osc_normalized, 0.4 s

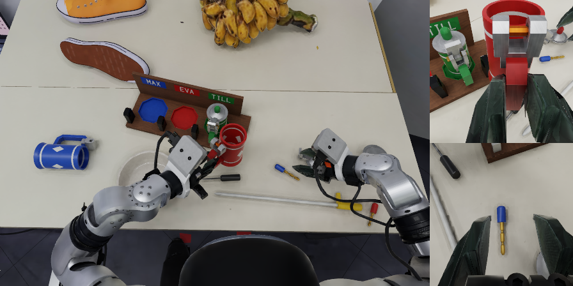R 282 -181 77, 40 62 -67, 80 -59 -8, 40. L 274 24 146, 57 -69 -45, -75 -66 6, 14. Camera 79 30 678, 39 -2 -92, -5 -100 0

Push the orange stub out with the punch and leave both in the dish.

[-0.018, 0.171, -0.018, 0.068, -0.056, 0.206, 0.02, -0.027, 0.278, -0.049, -0.017, -0.050, 0.230, 1.00]
